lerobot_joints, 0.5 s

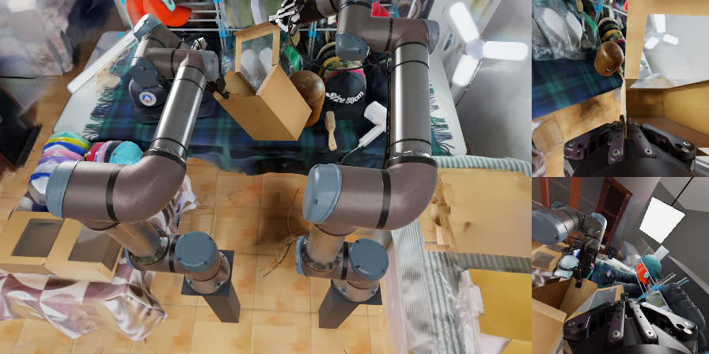R joints 86 -93 80 -109 -40 97, 560 43 598, 40 73 -56, 88 -13 45, 1. L joints 88 -94 95 -93 -128 -158, 469 200 389, -1 -61 -79, -41 -72 56, 3. Camera -346 7 1198, 53 5 -85, 5 -100 -2
{"right_j1.pos": 85.5, "right_j2.pos": -92.9, "right_j3.pos": 79.7, "right_j4.pos": -108.6, "right_j5.pos": -40.3, "right_j6.pos": 96.8, "right_grip.pos": 1, "left_j1.pos": 87.7, "left_j2.pos": -93.5, "left_j3.pos": 94.8, "left_j4.pos": -93.0, "left_j5.pos": -127.9, "left_j6.pos": -158.1, "left_grip.pos": 3}

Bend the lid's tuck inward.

{"right_j1.pos": 82.6, "right_j2.pos": -92.9, "right_j3.pos": 82.8, "right_j4.pos": -108.9, "right_j5.pos": -38.6, "right_j6.pos": 97.8, "right_grip.pos": 30, "left_j1.pos": 87.7, "left_j2.pos": -93.5, "left_j3.pos": 94.8, "left_j4.pos": -93.0, "left_j5.pos": -127.9, "left_j6.pos": -158.1, "left_grip.pos": 0}
